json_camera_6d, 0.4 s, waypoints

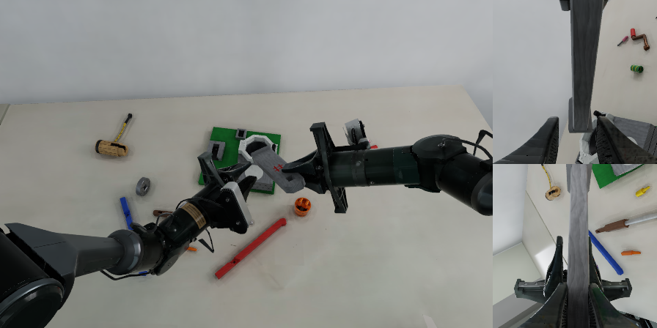R 81 15 579, -82 7 56, 34 85 39, 16. L 0 18 632, 64 -52 57, 32 85 42, 29. Camera 714, 0 -56 -83
{"right": {"position": [0.081, 0.015, 0.579], "rotation": [0.452, -0.516, 0.727, 0.342, 0.854, 0.392], "gripper": 0.016}, "left": {"position": [0.000, 0.018, 0.632], "rotation": [0.698, 0.081, -0.711, 0.324, 0.850, 0.415], "gripper": 0.029}}

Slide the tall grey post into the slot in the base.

{"right": {"position": [0.081, 0.015, 0.579], "rotation": [0.452, -0.516, 0.727, 0.343, 0.854, 0.393], "gripper": 0.000}, "left": {"position": [0.032, -0.003, 0.660], "rotation": [0.694, 0.078, -0.716, 0.329, 0.850, 0.411], "gripper": 0.029}}
